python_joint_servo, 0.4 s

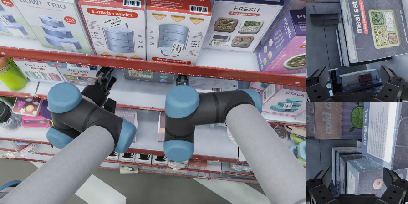R joints -167 -85 122 -14 102 -87, 498 -29 495, 92 0 -39, -39 -4 -92, 77. L joints -201 -94 135 -25 88 -87, 494 192 493, 91 -31 -29, -25 15 -96, 77. Camera 78 31 1291, 38 3 -93, 11 -99 2
right.servo_j([-2.911, -1.481, 2.134, -0.242, 1.781, -1.526])
right.gripper.move(0.077)
left.servo_j([-3.510, -1.635, 2.362, -0.439, 1.537, -1.514])
left.gripper.move(0.077)

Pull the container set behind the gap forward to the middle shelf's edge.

right.servo_j([-2.857, -1.390, 2.171, -0.577, 1.901, -1.608])
left.servo_j([-3.701, -1.571, 2.448, -0.760, 1.138, -1.346])
